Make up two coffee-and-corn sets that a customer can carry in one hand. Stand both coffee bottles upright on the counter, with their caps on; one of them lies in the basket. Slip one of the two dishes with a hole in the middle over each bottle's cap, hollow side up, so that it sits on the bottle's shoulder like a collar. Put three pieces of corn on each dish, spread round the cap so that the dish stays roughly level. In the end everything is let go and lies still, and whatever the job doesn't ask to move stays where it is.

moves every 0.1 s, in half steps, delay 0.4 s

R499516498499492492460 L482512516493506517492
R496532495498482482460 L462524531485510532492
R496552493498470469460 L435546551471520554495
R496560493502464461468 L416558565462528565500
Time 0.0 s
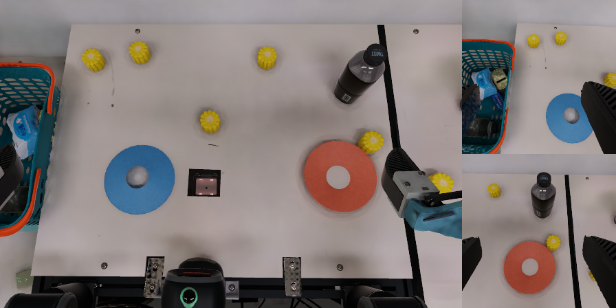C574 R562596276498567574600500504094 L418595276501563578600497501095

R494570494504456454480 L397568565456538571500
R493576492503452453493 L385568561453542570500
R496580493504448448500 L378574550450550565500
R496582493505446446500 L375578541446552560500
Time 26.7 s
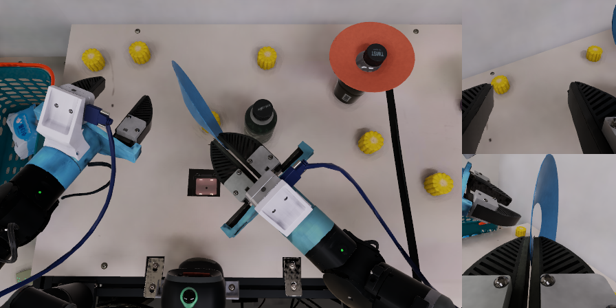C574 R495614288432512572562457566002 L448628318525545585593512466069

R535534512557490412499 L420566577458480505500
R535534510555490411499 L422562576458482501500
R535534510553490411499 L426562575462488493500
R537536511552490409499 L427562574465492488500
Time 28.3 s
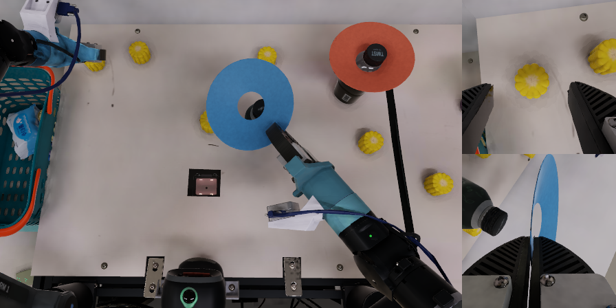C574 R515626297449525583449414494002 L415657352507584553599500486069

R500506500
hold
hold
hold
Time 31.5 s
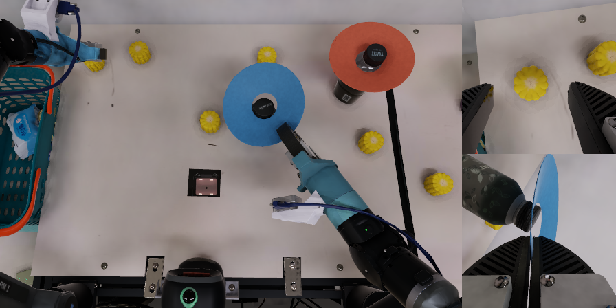C574 R522636301457527586449414502002 L415657352508584553599500485069

R501516497485508526499
R501516496486506521499
R498516494486504521499
R498518494485504520499
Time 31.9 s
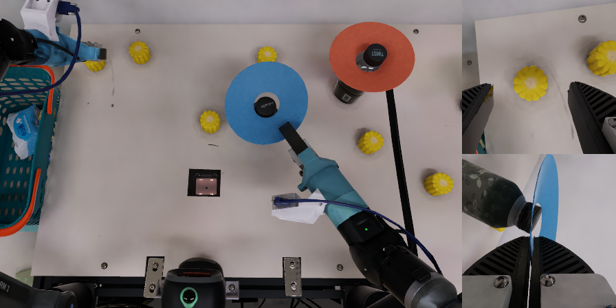C574 R522637301458527586460409509002 L415657352508584553599500485069

R498518494487504519499
R499514496491504511499
R499512496494502506499
R498510494
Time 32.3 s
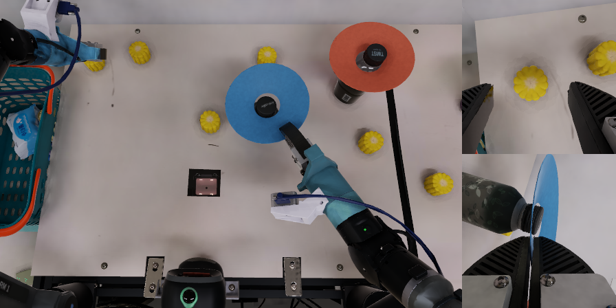C574 R522638301457527586472405516002 L415657352508584553599500485069

R498510494
R498510494
R500510494
R501508496
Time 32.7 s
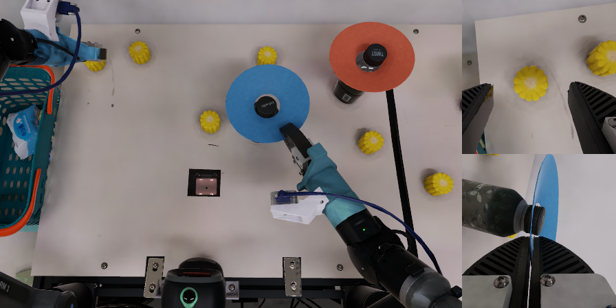C574 R523639301458527586476405519002 L415657352508584553599500485069

R501506497
hold
hold
hold
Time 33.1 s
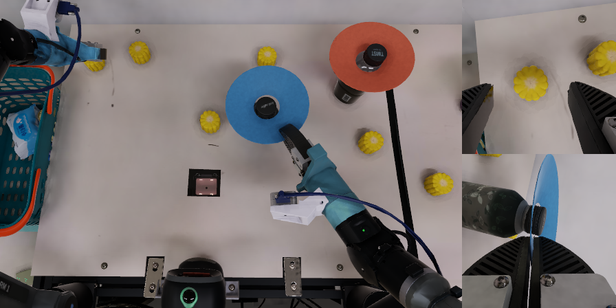C574 R522639301458528586477405520002 L415657352508584553599500485069

R495508497497500503499
R492514496494500508499
R489518493494500513499
R485514494495500516499
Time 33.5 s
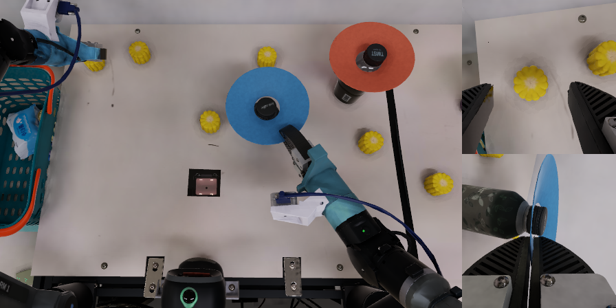C574 R523640301458528586477405520002 L415657352508584553599500485069

R488508495498498513499
R490506495499498509499
R494504496499498503527
R494504496500498500527
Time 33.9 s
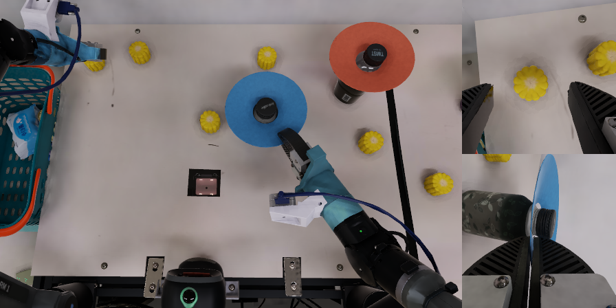C574 R522643300457530585482405524002 L415657352508584553599500485069

R494502496500498500519
R495500497
R497496499
R498496501
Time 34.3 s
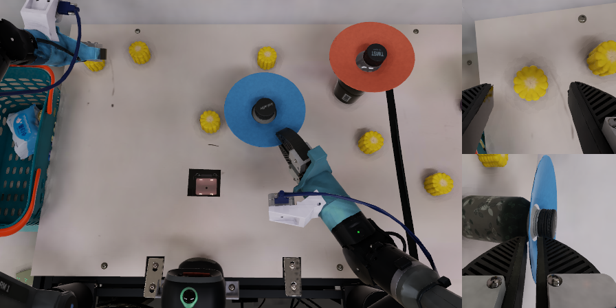C574 R521643300456529585486404525024 L415657352508584553599500485069

hold
R498496501
hold
R511490484
R523486467
R532472450
R536464442
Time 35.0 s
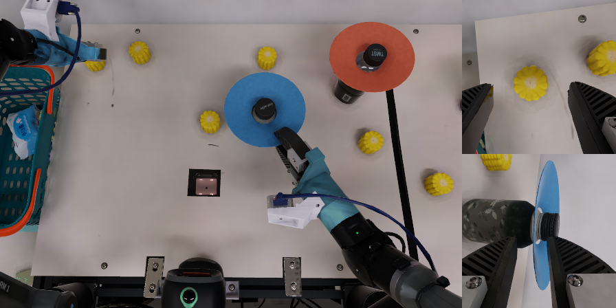C574 R520644299455529585486404526027 L415657352508584553599500485069

R563472448487516513540
R586488455479530526540
R608500469476546548529
R620504480476558562510
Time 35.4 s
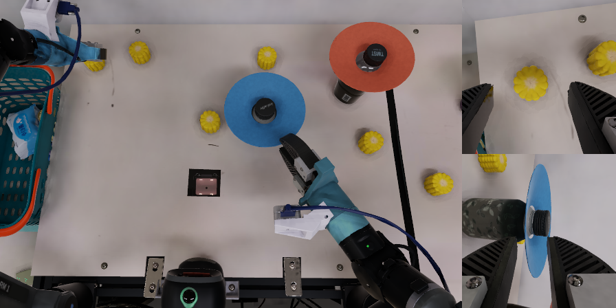C574 R524638293454526585487403523027 L415657352508584553599500485069

R623488489486562572500
R621474492494562573500
R622468488501562573500
R620474482503562573500
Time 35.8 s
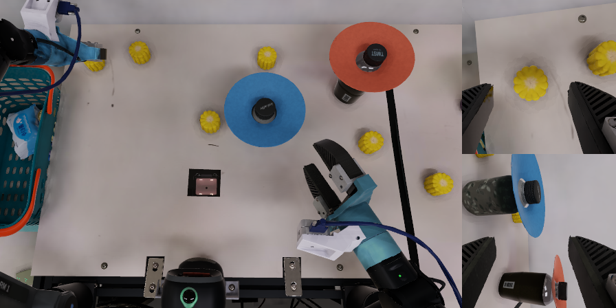C574 R539635287468526591513406531069 L415657352508584553599500485069

R616512481493562568500
R608546482481560565500
R601570480475560565500
R595580475473560566500
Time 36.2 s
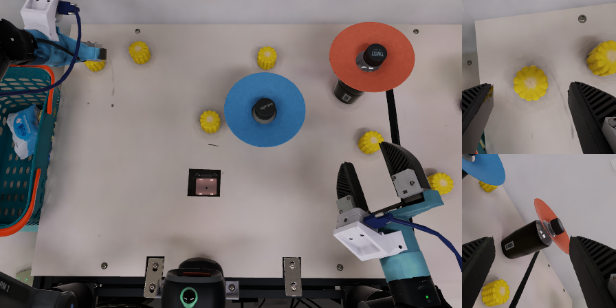C574 R559629285495516599558420516069 L415657352508584553599500485069

R590582473471560566500
R586580472472560564500
R582564473477562564500
R582552475483566563500
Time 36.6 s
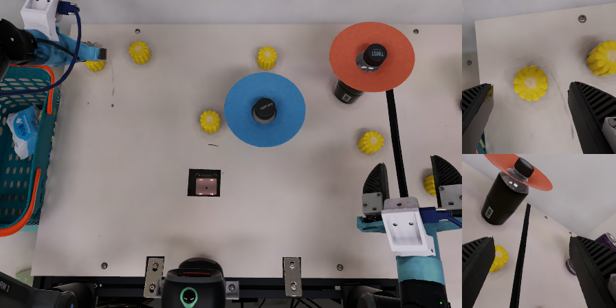C574 R577637282522529593585447497069 L415657352508584553599500485069

R581538478488566561500
R582530482491568557500
R565534492495550542500
R549544501496534527500
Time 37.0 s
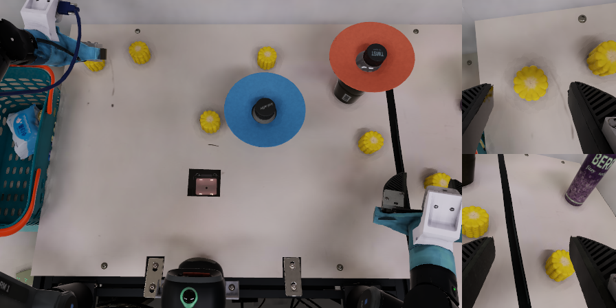C574 R591649277538553576592477470069 L415657352508584553599500485069

R526532502495516512500
R516510503499508503500
R509500501
R507496502
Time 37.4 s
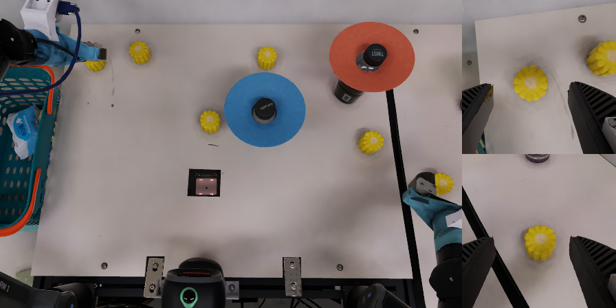C574 R602656276542567561582499443069 L415657352508584553599500485069

R507496502
R505496503
R505494503
R505494503
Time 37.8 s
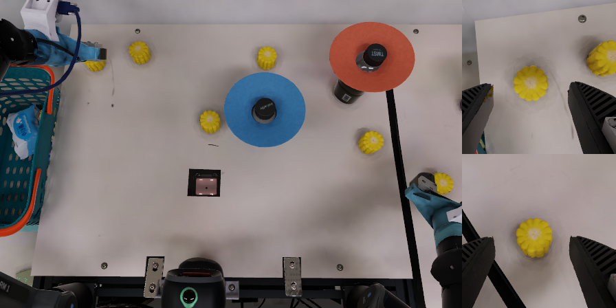C574 R603658276543569559580501440069 L415657352508584553599500485069

R503496501
hold
hold
hold
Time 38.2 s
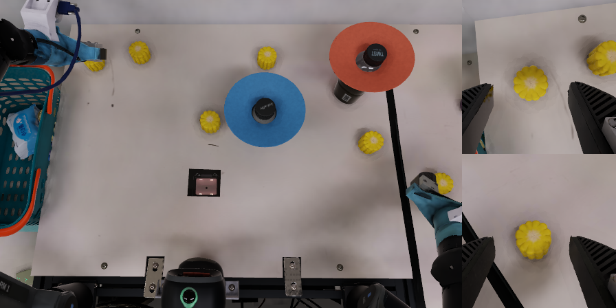C574 R604658276543568559581500441069 L415657352508584553599500485069

R506516511 L499522509
R511530522 L497546518
R516542529 L500560525
R516548530 L501562529
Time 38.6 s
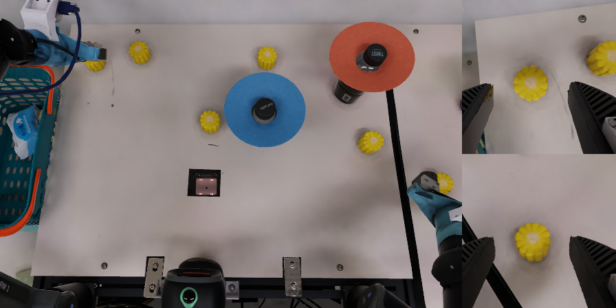C574 R604658276544568559580500440069 L415657352508584553599500485069

R512552525 L502554527
R507552523 L502548525507500502500
R502534512 L500528519507500502500
R497518503 L501512510
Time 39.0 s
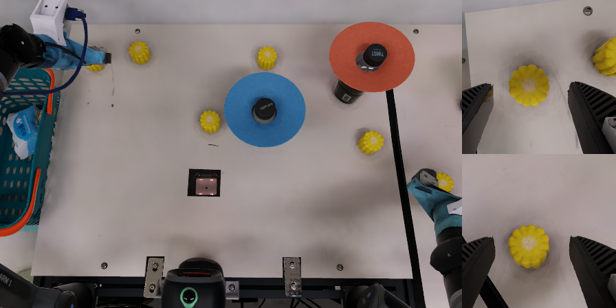C574 R607664279544569557579499439069 L415666354509585551599499485069

R495506497500498500460 L503504503503500501460
R492506496500498500460 L503500501503502501460
R492506494500498500460 L503500501503502501460
R494506494500500500460 L503500501501502502460
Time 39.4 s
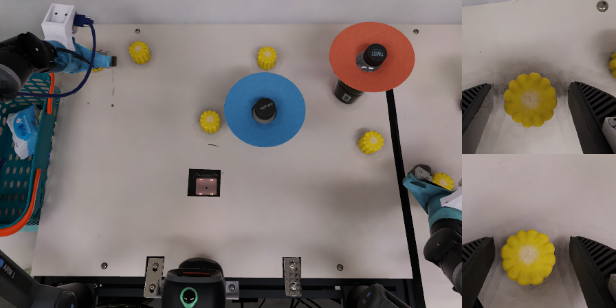C574 R609670283544568558580500440069 L415672357508584553599500486069

R494504494498500501460 L503498501500500500460
R496504495498500501460 L502498499500500500460
R496488495 L502474499
R496472495 L501448497
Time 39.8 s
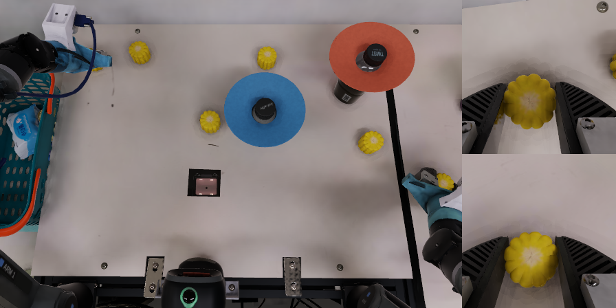C574 R609670283544568559580500440041 L415671358508584554599500485042

R485442505501496502490 L537422484502506499490
R477412520505492503490 L572402475504512499490
R452398539511484503490 L611404460506518500490
R428398549515478506490 L631422445504522499490
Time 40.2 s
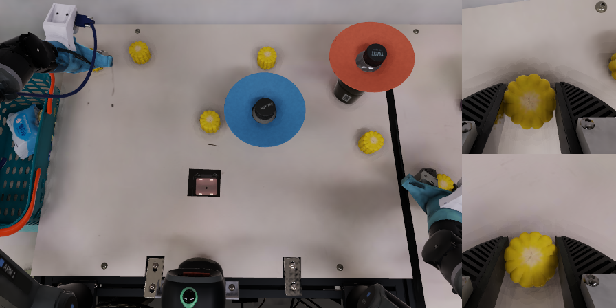C574 R608669282544569558580500440041 L415671357508585553599500485042

R412400552515476508490 L638436434504524499490
R408400553514476510490 L638440432504524499490
R407398551511476509490 L634438435506526498490
R409396551509476508490 L634434435508526498490
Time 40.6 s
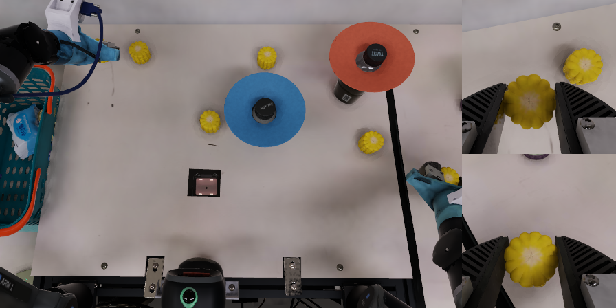C574 R602656286538567564585503447041 L431656353513582556597501476042

R411396548505480509490 L633434436510526497490
R409396549502482508490 L633434438509526495490
R410398553501486508490 L633434438511526494490
R413406556496490508490 L633434438510526492490
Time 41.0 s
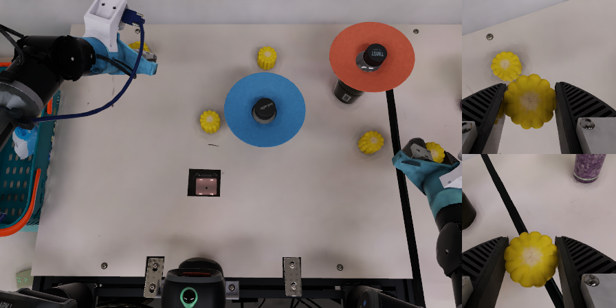C574 R585640296523565572591512461041 L457645342524579556591501459042

R417428569487496506490 L634426441514526491490
R419444581482502504490 L633420444515526489490
R427468593479512500490 L636424445513524489490
R434482600479520499490 L639430448513524487490
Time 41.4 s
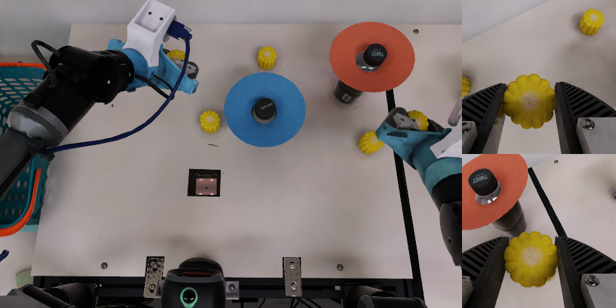C574 R571626304514566574594516469041 L478638332534576555584501446042

R448492591484524497490 L632456461508520491490
R458494579491524497490 L624488472503518495490
R476502550495516497490 L587516489499510498490
R488510529499510496490 L556528497
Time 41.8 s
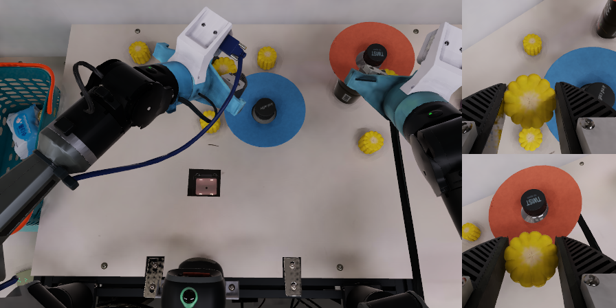C574 R558620320515574566592513464041 L502626323548569554575501434042

R497504511499506498490 L524516503
R499494504 L511498509
R501488502 L505484509505498496490
R501486502 L503482510505500496490
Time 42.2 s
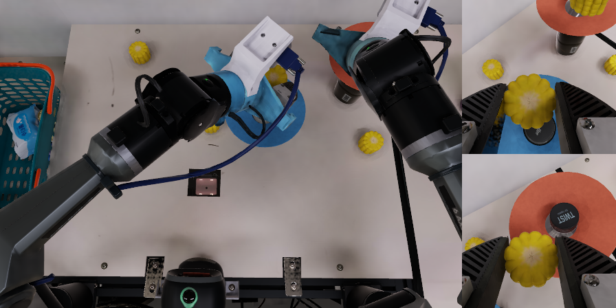C574 R552623330522577560589510455041 L518628319553568550569500427042

R500486500 L503484510
R500486500 L502484508
R500488500 L502486508
R500492500 L500490506
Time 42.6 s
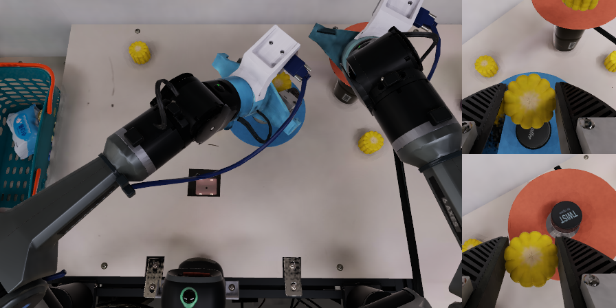C574 R552624331523577559588510453041 L519630319553569550569500427042

R500496500 L499494504
hold
hold
hold
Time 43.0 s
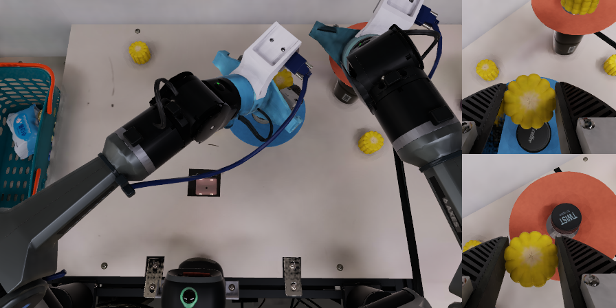C574 R552622331523577559588510453041 L520628319554567551569500427042

hold
hold
R513516508 L509518510
R526532517500502500490 L521532520
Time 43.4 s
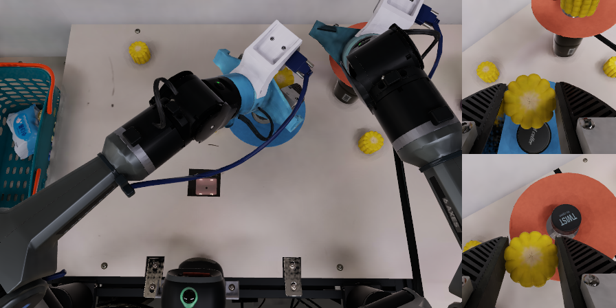C574 R552622331523577560588509453041 L520628319554567551569500427042

R523542518 L521542520
R520546517 L516546518
R510544511 L509540510
R505538509 L504536505
R504536507 L498538501
R504536507 L494542502
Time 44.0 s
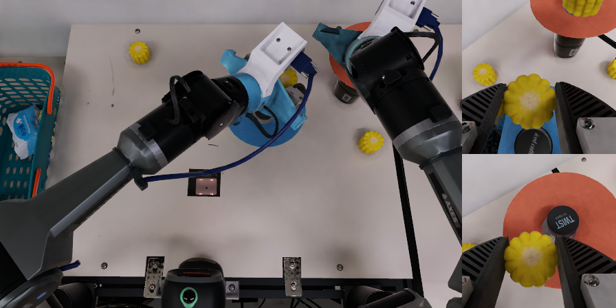C574 R555627332524577559588509453041 L523633322554567551568500427042

R504528507 L494534500
R504518505 L496524499
R504510505 L497516497
R504508505 L499514496
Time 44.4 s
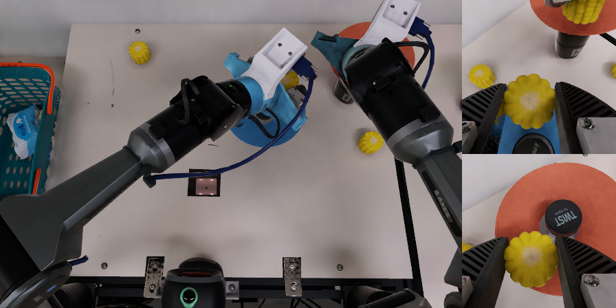C574 R555632332524577559588509453041 L524637323554566552568501427042

R504508505 L497514497
R504508505 L497514497
R503508503 L497512497
R503506501 L499508498
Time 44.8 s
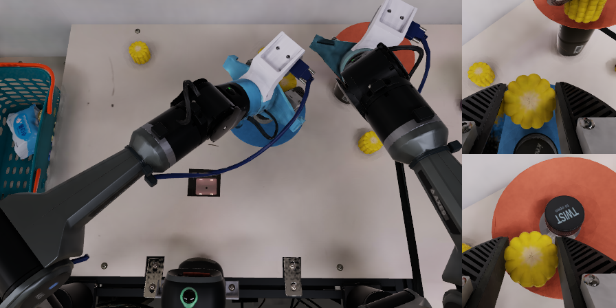C574 R555633333524577559588509453041 L523639324554566552568501427042

L499504498
hold
hold
hold
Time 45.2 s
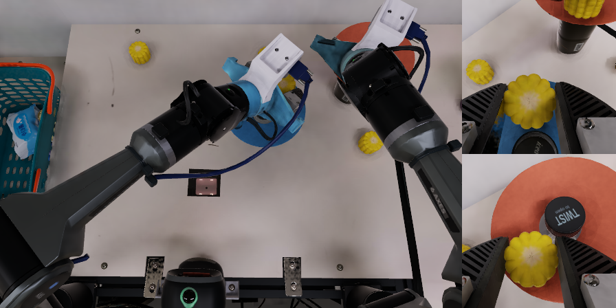C574 R555634333524577560588509453041 L523640323554567551568500427042

hold
R500500500502500499515 L500498500500498500516
R500500500502500499515 L500498500500498500516
R499500498500500500513 L500498500500498500514
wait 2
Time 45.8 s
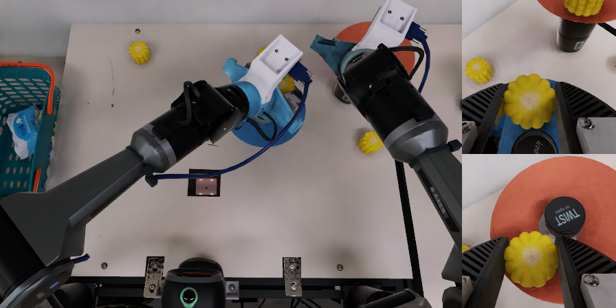C574 R555634333524577560588510453042 L523640323554567551568500427042

hold
hold
hold
hold
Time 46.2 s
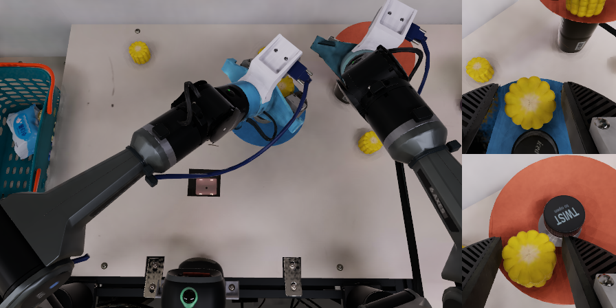C574 R556634333524577560588510453055 L523640323553567551569500428056

R499480498 L502476499
R500462500 L499454498500502500500
R501442497 L484434503502500499514
R503432497 L467424509503496497514
